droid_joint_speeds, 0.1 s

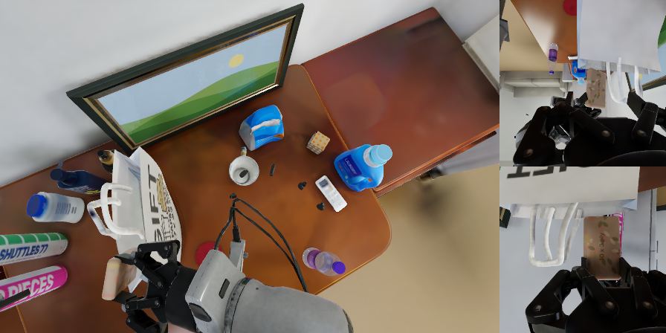R joints 23 -20 21 -134 85 141 -106, 359 182 437, 10 88 -46, -99 6 -11, 53. L joints -7 -74 31 -160 -23 112 72, 295 281 445, 42 -72 -56, 86 51 0, 88. Camera 448 35 904, 22 -10 -97, 5 -99 12

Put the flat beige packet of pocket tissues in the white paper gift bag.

[0.00, 0.06, 0.00, -0.03, 0.10, 0.03, -0.14, 0.85, 0.00, 0.00, 0.00, 0.00, 0.00, 0.00, 0.00, 0.00]
